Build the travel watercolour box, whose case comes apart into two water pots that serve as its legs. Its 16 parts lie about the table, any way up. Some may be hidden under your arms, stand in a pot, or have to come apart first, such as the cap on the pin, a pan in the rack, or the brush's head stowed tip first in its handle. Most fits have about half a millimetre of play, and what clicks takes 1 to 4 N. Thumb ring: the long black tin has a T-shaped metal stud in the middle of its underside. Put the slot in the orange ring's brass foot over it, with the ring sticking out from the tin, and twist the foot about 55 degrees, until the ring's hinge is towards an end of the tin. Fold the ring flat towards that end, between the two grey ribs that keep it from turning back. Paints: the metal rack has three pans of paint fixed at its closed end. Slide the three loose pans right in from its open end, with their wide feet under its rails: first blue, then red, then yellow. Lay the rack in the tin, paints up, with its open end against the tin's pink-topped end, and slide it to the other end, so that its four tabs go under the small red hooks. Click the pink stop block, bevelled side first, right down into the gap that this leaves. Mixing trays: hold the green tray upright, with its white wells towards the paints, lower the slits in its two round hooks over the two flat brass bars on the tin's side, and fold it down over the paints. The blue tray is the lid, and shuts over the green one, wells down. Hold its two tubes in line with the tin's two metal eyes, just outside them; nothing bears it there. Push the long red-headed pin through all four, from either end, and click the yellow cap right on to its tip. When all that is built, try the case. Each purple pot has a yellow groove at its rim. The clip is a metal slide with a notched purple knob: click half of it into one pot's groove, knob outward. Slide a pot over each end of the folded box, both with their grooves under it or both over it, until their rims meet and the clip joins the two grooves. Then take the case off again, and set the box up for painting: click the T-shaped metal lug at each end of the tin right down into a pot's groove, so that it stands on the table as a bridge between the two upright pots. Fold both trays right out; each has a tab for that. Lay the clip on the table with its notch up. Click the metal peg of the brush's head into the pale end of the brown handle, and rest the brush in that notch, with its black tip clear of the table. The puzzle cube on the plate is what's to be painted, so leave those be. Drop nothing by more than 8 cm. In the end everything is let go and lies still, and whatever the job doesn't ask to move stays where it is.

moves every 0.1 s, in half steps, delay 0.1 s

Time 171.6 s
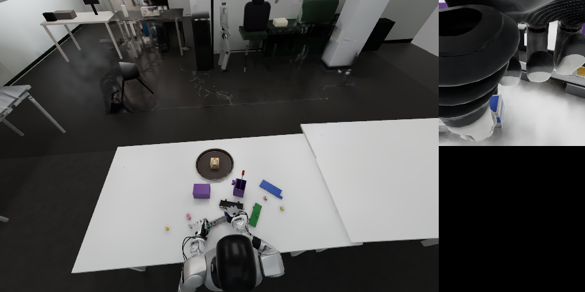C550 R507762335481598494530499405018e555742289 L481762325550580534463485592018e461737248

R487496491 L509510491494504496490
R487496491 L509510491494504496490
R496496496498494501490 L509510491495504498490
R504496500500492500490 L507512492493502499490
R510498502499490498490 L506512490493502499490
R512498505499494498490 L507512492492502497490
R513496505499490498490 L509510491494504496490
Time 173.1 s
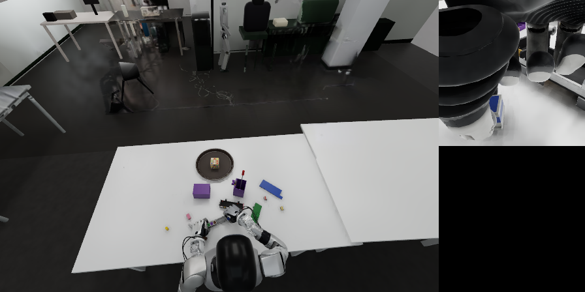C550 R509761333484598484563498422018e565737293 L481762325550580533463485592018e461737248

R509492513 L506512490493502499490
R507492514504504500490 L506512490493502499490
R507492514504506500490 L506510490495502498490
R508492516504506500490 L509510491494502496490
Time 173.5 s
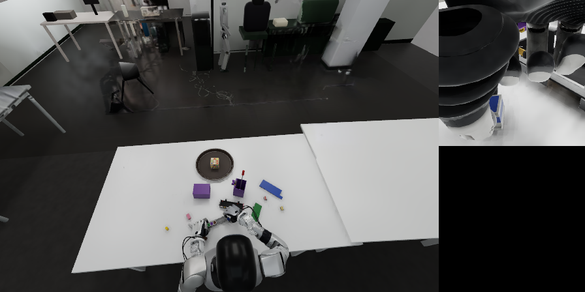C550 R509761333484597484565498424018e566736294 L481762325550580533463485592018e461737248

R509494513504504500490 L509510491494502496490
R504496509 L506512490492502497490
R502498504 L508510489495502498490
L509510491495502498490
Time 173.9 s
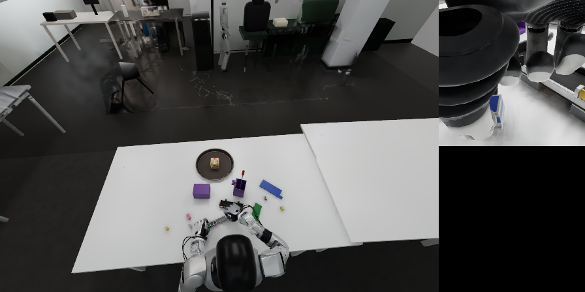C550 R510760335484598485564499423018e566736294 L481762325550580533463485592018e461737248

L507510492495502498490
L508512489492504497490
L508510489494504496490
L506510490494502496490
L506512490493502499490
R498500501496500502490 L505512491493502499490
R494500501494500501490 L506512490493502499490
R491500500490500503490 L509510491494502496490
R492500497490500503490 L506510490494502496490
R494502496493500504490 L508510489494502496490
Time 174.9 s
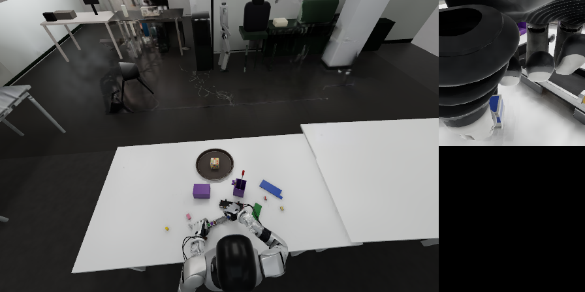C550 R509760335483597483564498423018e566736295 L481762325550580533463485592018e461737248

R494502496 L506510490493502499490
R494504496 L505512491493502499490
R494504496 L506512490492502497490
R496506497 L508512489494502496490
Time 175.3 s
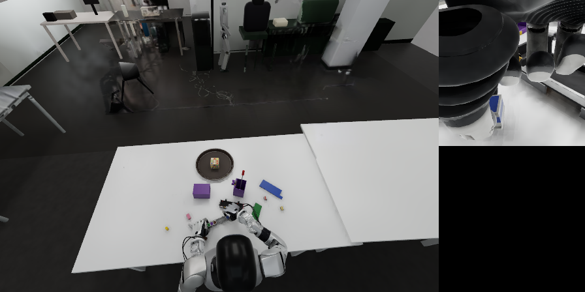C550 R508760335482596481564497423018e565736295 L481762325550580533463485592018e461737248

R498510496 L506510490494502496490
R498510496 L506510490495502498490
R498512496 L506510490493502499490
R497510499 L506512490493502499490
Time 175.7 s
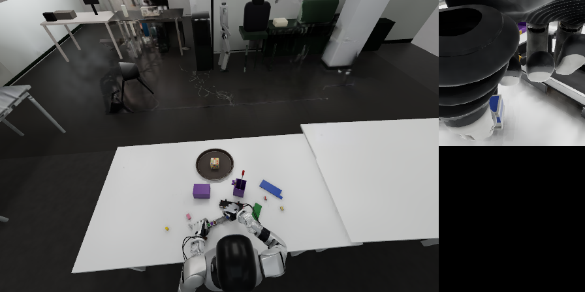C550 R508761335481596481563497423018e565736295 L481762325550580533463485592018e461737248

R497508499 L506512490492502497490
R496508502 L508512489494502496490
R497506504 L508510489494502496490
R497506504 L506510490495502498490
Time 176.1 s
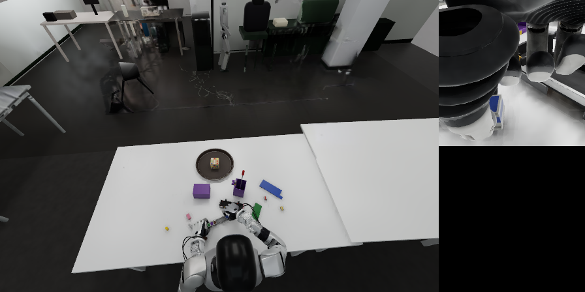C550 R507761336481597482564498423018e564736295 L481762325550580533463485592018e461737248

R498506501497504499490 L505512491493502499490
R497506499497510499490 L506510490493502499490
R497506499497514499490 L506512490492502497490
R499506498499520498490 L508510489494502496490
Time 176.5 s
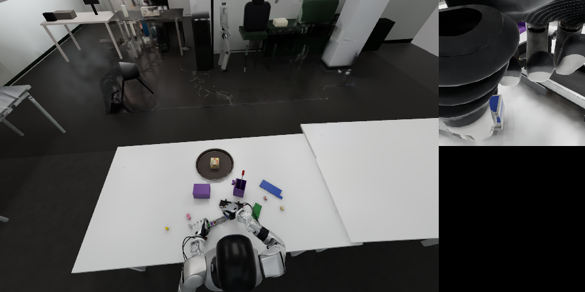C550 R507761337481596482561497421018e563736296 L481762325551580533463485592018e461737248

R500508496499526498490 L508512489494504496490
R502508495501528497490 L506510490493504499490
R502508495501528497490 L506510490493504499490
R503508492499528498490 L506512490493504499490
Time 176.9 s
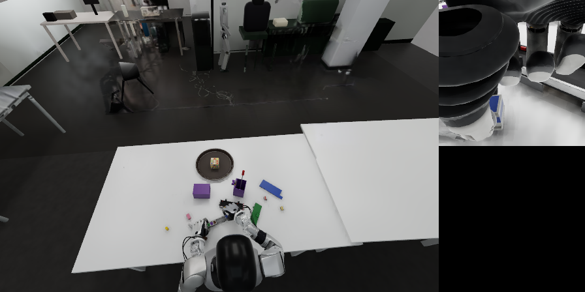C550 R506761337478596485549497413018e560739294 L481762325550580534463485592018e461737248

R503508492499528498490 L506512490493504499490
R502508490499520498490 L506510490493502499490
R503508487498514496490 L506510490493504499490
R500506487498508496490 L508512489495504498490
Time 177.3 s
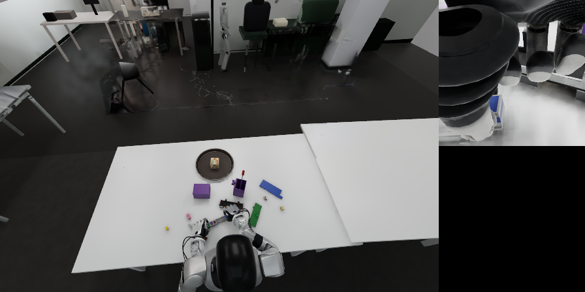C550 R506761336476596488536498407018e556741291 L481762325551580533463485592018e461737248

R500506487498506496490 L508512489494504496490
R496506488499498498490 L506512490495502498490
R494506492499492498490 L506510490493502499490
R491506491499494498490 L506510490493502499490
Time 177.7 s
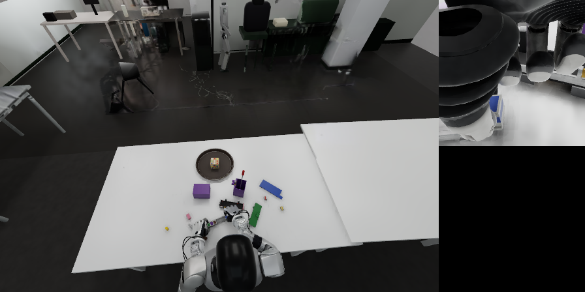C550 R506761336476597490532498405018e555741291 L481762325550580534463485592018e461737248

R488506493 L506512490492502497490
R488506490497502499490 L508512489492504497490
R489506487 L508512489492504497490
R489504487 L508510489495504498490
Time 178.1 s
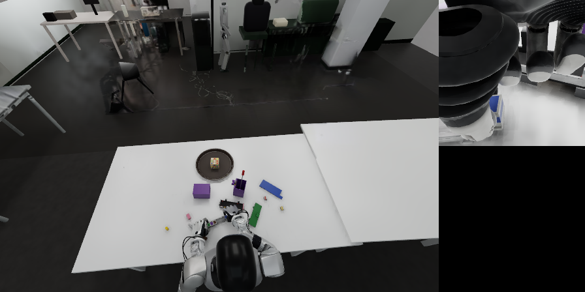C550 R506761336476597490531498405018e555741291 L481762325550580533463485592018e461737248

R488506488497494499490 L506510490493502499490
R488506488497492499490 L506510490493502499490
R488506488497492499490 L505512488492502497490
R489506487498494501490 L508512489492504497490
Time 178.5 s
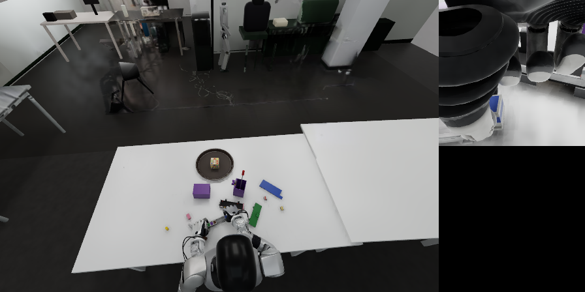C550 R506761336477597490531498405018e554741291 L481762325550580533463485592018e461737248

R489506487498494501490 L508512489492504497490
R489504487498494501490 L505512488493502499490
R489504487497494499490 L506512490493504499490
R489504487497494499490 L508512489493504499490
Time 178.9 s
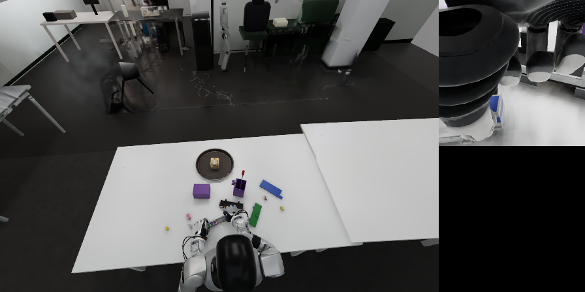C550 R506761336477597491531498405018e554741291 L481762325550580533463485592018e461737248

R490504489497494499490 L508512489494504496490
R490504489497494499490 L508510489494504496490
R492504488496494500490 L508510489495504498490
R492504488 L506510490493502499490
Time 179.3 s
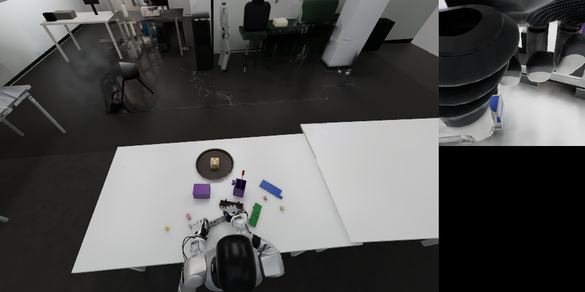C550 R505761336477597491531498405018e554741291 L481762325550580534463485592018e461737248

R492504488 L506510490493502499490
R492504488 L508512489493504499490
R492504488 L510512488492504497490
R492504488 L510512488494504496490
R493504490 L508512489494504496490
R493504490 L508512489492504497490
R493504490 L508510489493504499490
R493504495 L508510489493504499490
R496502500496494502490 L508510489493504499490
R500504500496494502490 L508512489492504497490
R505504502 L510512488494504496490
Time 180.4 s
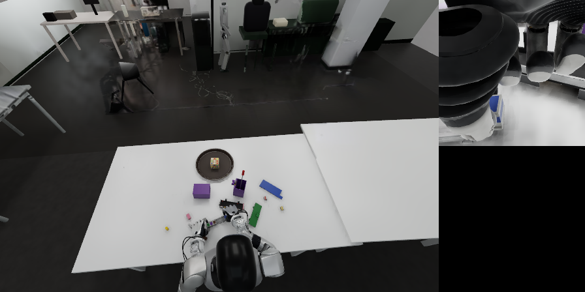C550 R505761336477597490533498406018e555741291 L481762325550580534462485591018e461737248

R507504501 L511512490494504496490
R508504498 L511510490495504498490
R509506496 L510510488493504499490
R509506496 L511510490493504499490
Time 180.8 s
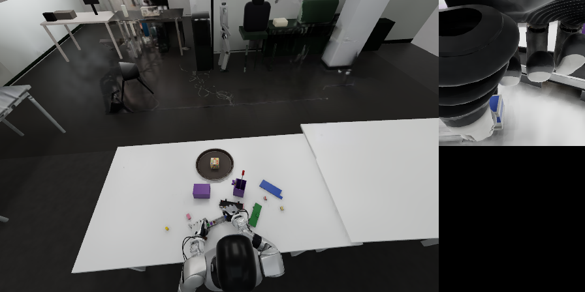C550 R505761336476597489536498407018e555741291 L481762325550580534462485591018e461737248

R508506494 L511512490494504496490
R510508493 L510512488492504497490
R508508494 L511510490494504496490
R507508496 L508510489494504496490
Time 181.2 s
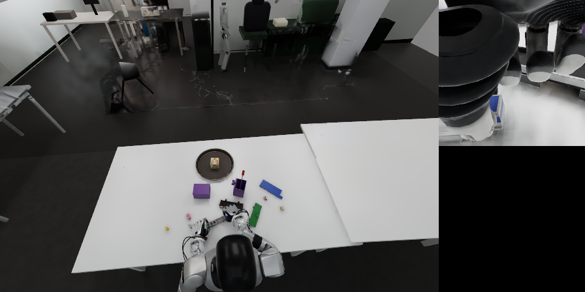C550 R505761336476596490535499406018e556741291 L481762325550580534463485592018e461737248

R505508497499502498490 L508510489494504496490
R503508501 L508510489495504498490
R502508499496502497490 L508512489493502499490
R502508499493502495490 L506510490493502499490
R503508496494500496490 L509510491495504498490
R503506492499498498490 L511512490494504496490
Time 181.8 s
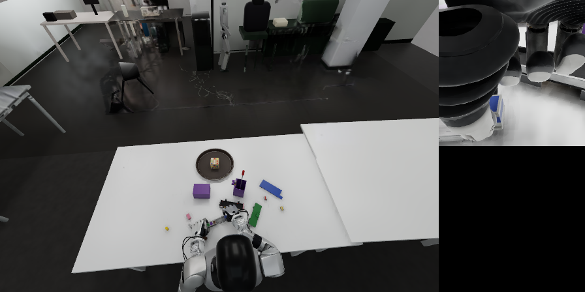C550 R505761336476596489535498406018e555741291 L481762325550580534462485591018e461737248

R500506491502500499490 L511510490494504496490
R498506492503502501490 L509510491495504498490
R496506493497504499490 L508510489493504499490
R493506495492506497490 L508510489493504499490
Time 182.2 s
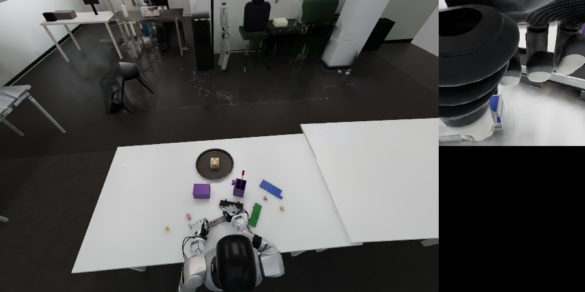C550 R505761336476597491535500406018e555741291 L481762325550580534462485591018e461737248

R492504493492502497490 L511510490494504496490
R493504490497498499490 L511512490494506496490
R494504487 L513512489494506496490
R492502488 L511510490495506498490
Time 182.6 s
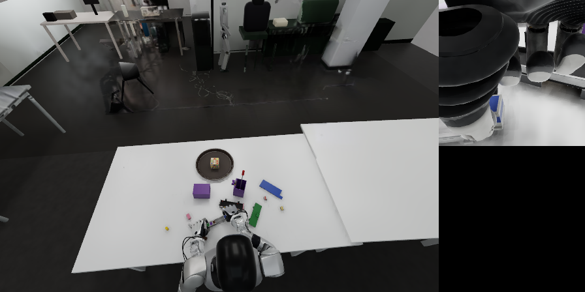C550 R505761336476597490532498405018e554741291 L481762325550580534462485591018e461737248

R492504488 L511510490493504499490
R492504488 L511510490493504499490
R492504488 L513510489492504497490
R492504488 L513512489494506496490
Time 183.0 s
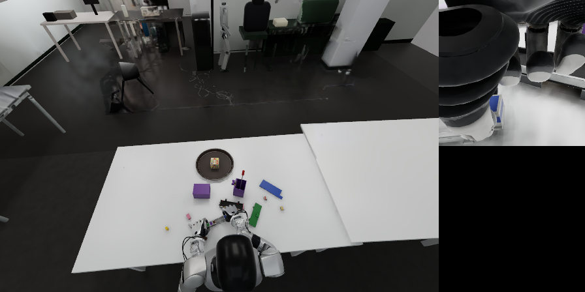C550 R505761336477597490532498405018e554741291 L481762325550580534462485591018e461737248

R492504488 L513512489494506496490
R492504488 L513510489494504496490
R492504488 L511510490494504496490
R492504488 L511510490494504496490
R492504488 L511510490494506496490
R492504488 L511510490494504496490
R492504488 L511510490494504496490
R492504488 L513510489494504496490
R492504488 L513510489494504496490
R501500497496492500490 L512514488492506497490
R510496506496490500490 L513518487492506497490
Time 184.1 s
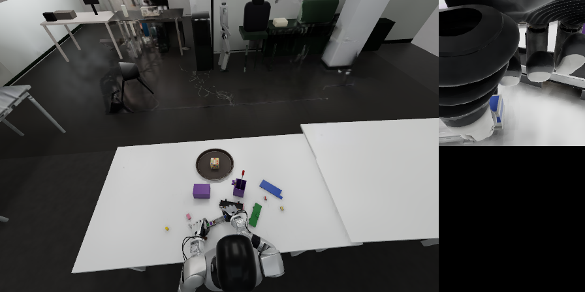C550 R504761336477597491533499406018e554741291 L481762325550580534462485591018e461737248

R509498505496492502490 L513518487492506497490
R510498502498488501490 L513518487492504497490
R510496502500480500490 L511516486492504497490
R513496500500470500490 L511516486492504497490
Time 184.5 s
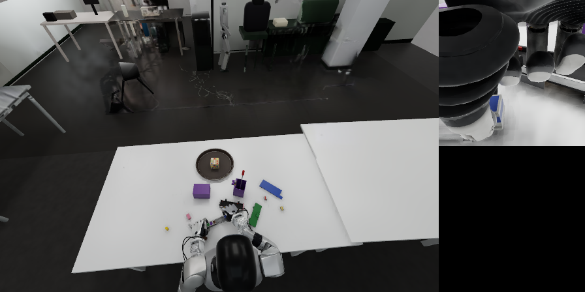C550 R505761336478597487541497409018e557740293 L481762325550580534463484592018e461737248

R516496501500466500490 L511516486492504497490
R514494502498468501490 L508516489489502496490
R512492505501474502490 L505514491487502495490
R511492508501482502490 L503512492484500495490
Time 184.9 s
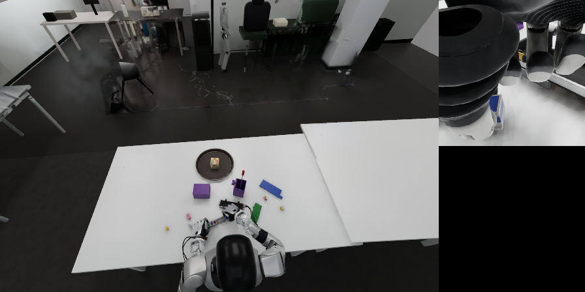C550 R506761335482597481560496420018e562737295 L482762325550580534464484592018e461737248

R512494510503488501490 L501512493484500495490
R511494513 L499510494487500495490
R509494513 L498510496488498495490
R507492514 L498508496488498495490
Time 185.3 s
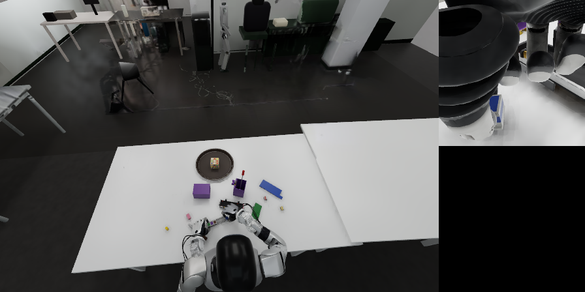C550 R507761334483596479567495426018e565735296 L482762326552580530464489593018e461738249

R507492514 L497506499488498495490
R509494513 L496506500489498496490
R505494511 L494504501489498496490
R504496507 L495506498492498497490
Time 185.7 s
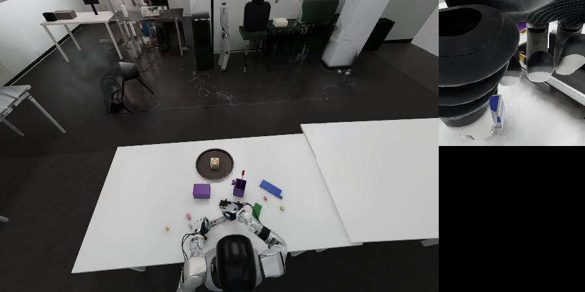C550 R508760335483596480566496425018e565735296 L482762326554580526464494593018e460738251

R503498505 L494506496495496498490
L494506496
L494506496
L496506496
L494506496
L494506496
L496506496
L496506496
L494506496
L496506496
L496506496
L496506496
R503500496500504500490 L496506496
R504500496500508500490 L496506496
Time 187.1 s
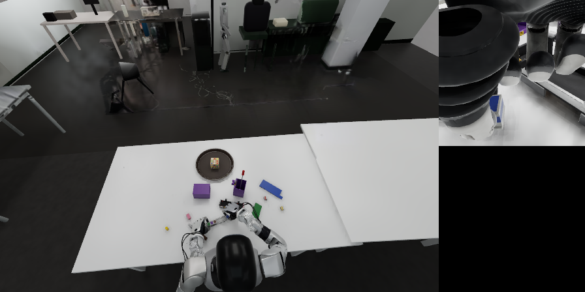C550 R508760336483597481566497425018e565735296 L481762326554580524464496593018e460738252

R506500495500510500490 L496506496
R506502495500510500490 L496506496
R500502496 L496506496
R496502496 L496506496
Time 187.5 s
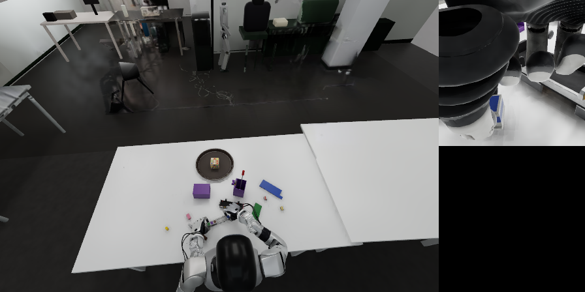C550 R509760335481596481562496421018e565736295 L481762326554580524464496593018e460738252

R496504496 L496506496
R495506494 L496506496
R495508494 L496506496
R497510495 L496506496
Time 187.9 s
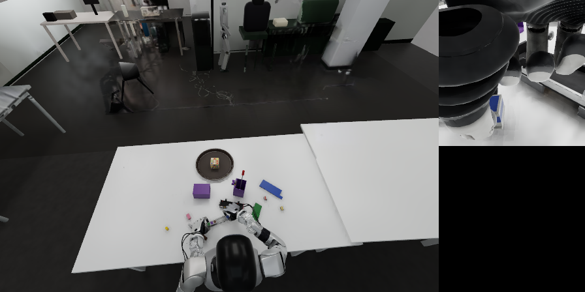C550 R508760335480596481561497421018e564736295 L481762326554580524464496593018e460738252

R500512496 L496506496
R500512496 L496506496
R499512498 L496506496
R498510501 L496506496
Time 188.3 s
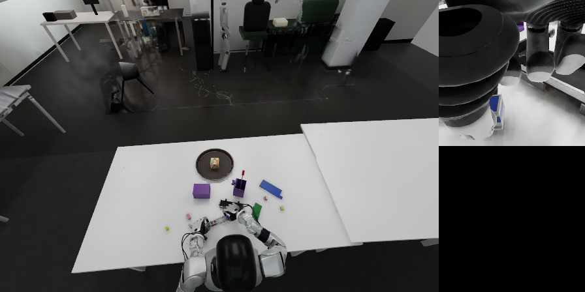C550 R508761335480596481561497421018e564736295 L481762326554580524464496593018e460738252

R496508502 L496506496
R495504503 L496506496
R495502503 L496506496
R495502503499502498490 L496506496
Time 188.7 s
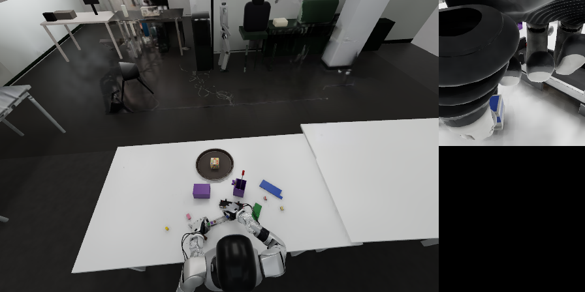C550 R508762336481596481560497420018e564736295 L481762326554580524464496593018e460738252

R496502500500508500490 L496506496
R496502500499514498490 L496506496
R498502496501520497490 L496506496
R497504495501524497490 L496506496
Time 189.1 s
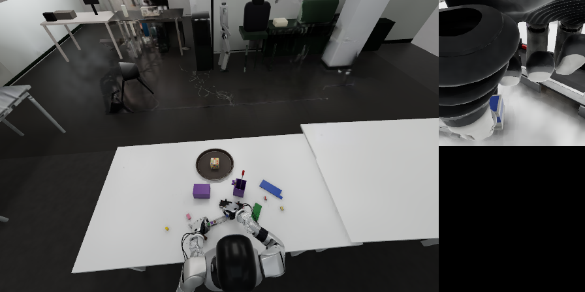C550 R507762337480596482555496417018e562737295 L481762326555580524464496593018e460738252

R498504492502526499490 L496506496
R499502494502528499490 L496506496
R500502491502528499490 L496506496
R502502490499526498490 L496506496
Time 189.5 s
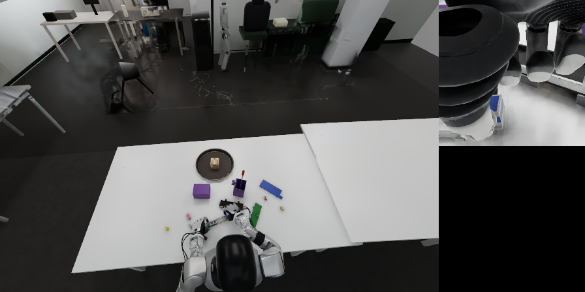C550 R507762337477596486542497409018e559739293 L481762326554580525464496593018e460738252

R501504488499520498490 L496504496
R498504487501514497490 L496506496
R496504488501508497490 L496506496
R496502487499506498490 L496506496
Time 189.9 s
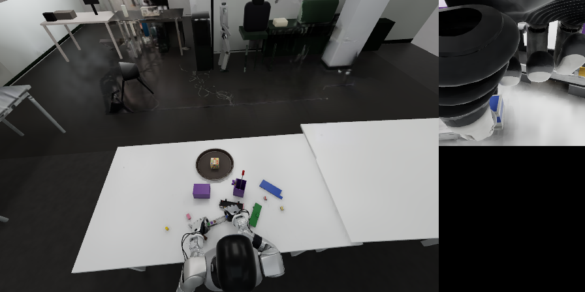C550 R507762336476596489530497405018e556741291 L481762326554580525464496593018e460738251

R494502487499498498490 L496504497
R492504488499492498490 L496506497
R488504490497492499490 L496506496
R486504489498496501490 L496506496
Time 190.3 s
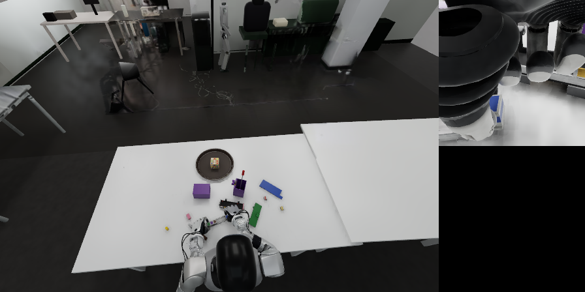C550 R507761336477597490529498404018e555741291 L481762326554580525464496593018e460738251

R487504487498500501490 L496506497
R487502487498502501490 L496504497
R488502486497500499490 L496506496
R487504487497494499490 L496506496
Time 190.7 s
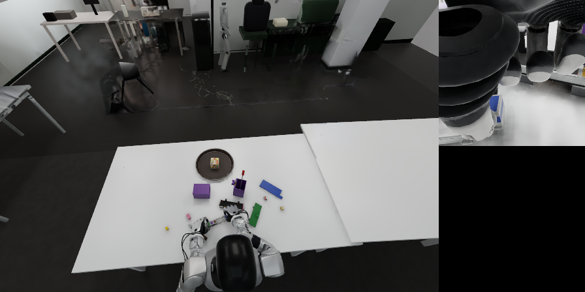C550 R506761336476597491527498404018e554741291 L481762326554580525464496593018e460738251

R488504486497492499490 L496506497
R488504486497492499490 L496504497
R489504487497494499490 L496506497
R489504487 L496506497
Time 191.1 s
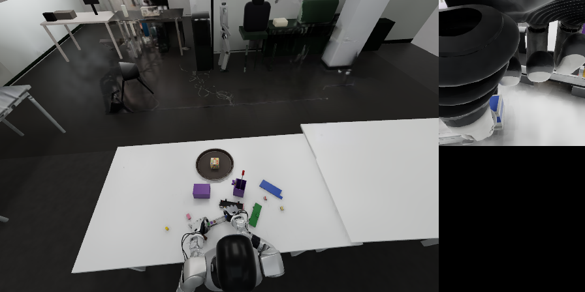C550 R506761336476597491528498404018e554741291 L481762326554580525464496593018e460738251

R489504487 L496506497
R490502489 L496504497
R490502489 L496504497
R492502488 L496506497
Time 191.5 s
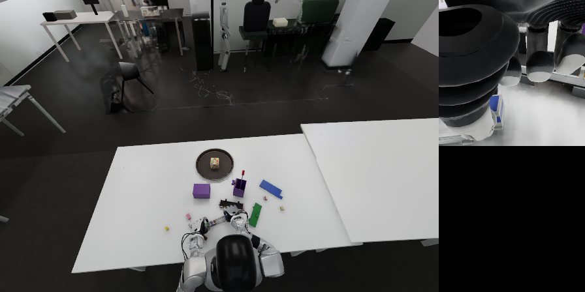C550 R506761336477597491528498404018e554741291 L481762326554580525463496593018e460738251

R492502488 L498506496
R492502488 L498506496
R493502490 L498504496
R493502490 L498504496
R493502490 L498506496
R493502490 L498506496
R493502490 L498506496
R493502490 L498504496
R493502490 L498504496
R492502493 L498506496
R493500495496494502490 L499506498
R497502499496494502490 L498506496
R503502501496496502490 L499504498
R504502500 L499504498
R505502502 L499504498
R504504500 L499504498
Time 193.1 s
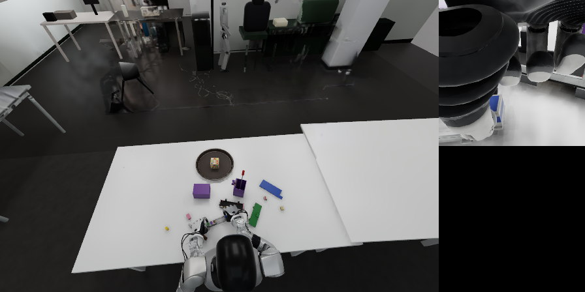C550 R505761336477597490531498405018e554741291 L481762326554580525463496593018e460738251

R504504500 L499504498
R504506500 L499506498
R504508500 L499506498
R504508500 L499504498
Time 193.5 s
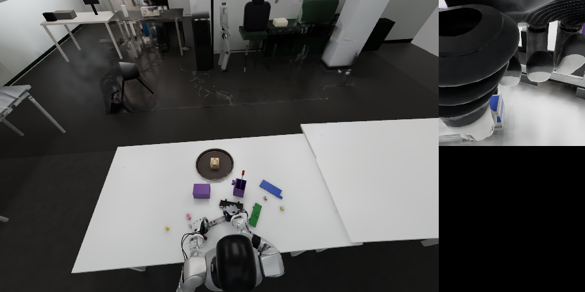C550 R505761336477597490531498405018e554741291 L481762326554580525463496593018e460738251

R504508500
R506508499
R506508499 L501504497
R506508499 L501504497
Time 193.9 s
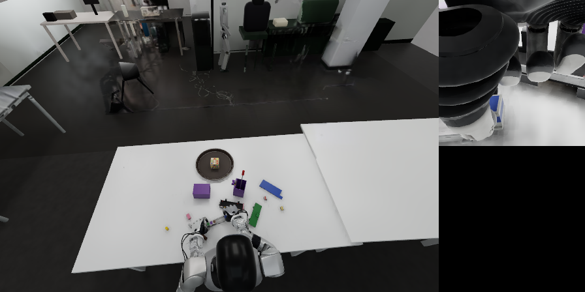C550 R505761336476597490531498405018e554741291 L481762326554580525463496593018e460738251

R504508500 L501504497
R504506500 L501506497
R504506500 L501506497
R506504499 L501506497
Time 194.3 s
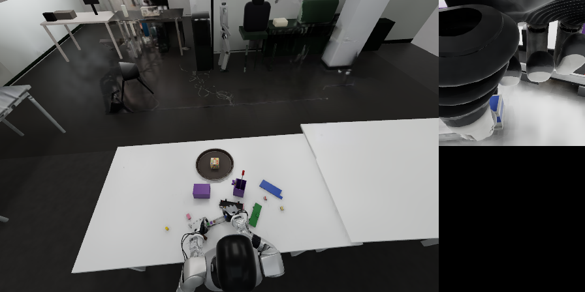C550 R505762336476597490532498405018e554741291 L481762326554580525463496593018e460738251

R506504499 L501504497
R506504499 L501504497
R506504499 L501504497
R506504499 L501504497
R504504500 L501504497
R503504501 L501504497
L501506497
L501506497
L501506497
L501504497
R501502497 L501504497
R503502496 L501504497
R502502495 L501504497
R499502494 L501504497
R497502495 L501504497
